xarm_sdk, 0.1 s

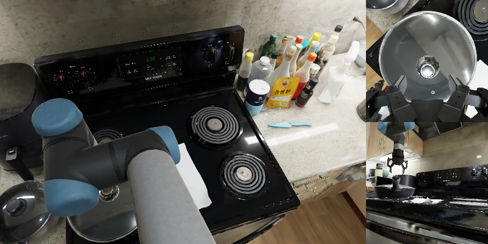R 480 99 234, 0 1 -100, 67 -74 0, 70. Camera 159 5 847, 54 -26 -80, -42 -91 1
arm.set_servo_cartesian([479.8, 98.9, 234.3, -179.9, -0.3, 41.9])
arm.set_gripper_position(699)

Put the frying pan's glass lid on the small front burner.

arm.set_servo_cartesian([479.7, 98.8, 228.6, -179.9, -0.2, 41.9])
arm.set_gripper_position(700)
